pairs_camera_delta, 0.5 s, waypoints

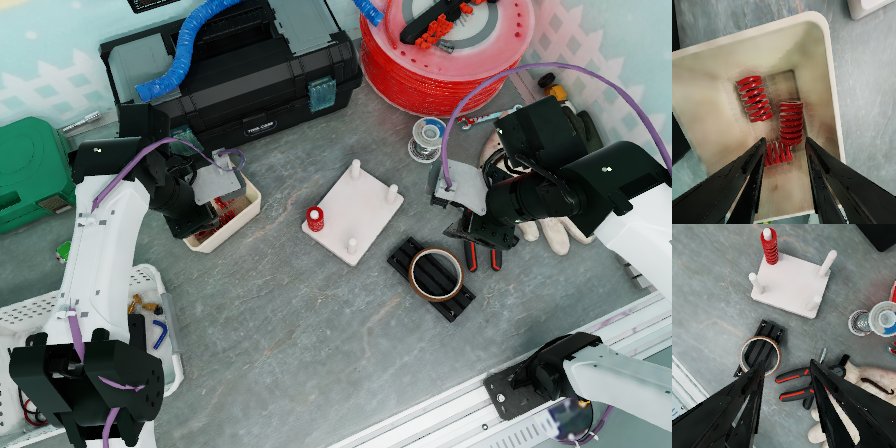R 176 -9 639, -41 17 90, 29 -91 31, 48. L -219 -16 737, 21 22 95, 49 82 -29, 41. Camera 753, 0 -32 -95

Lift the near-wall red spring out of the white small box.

R: position x=+0 y=+0 z=+0 grip=+1 | L: position x=+5 y=+18 z=+33 rotation rx=-4.7 ry=+0.8 rz=+1.2 grip=-1
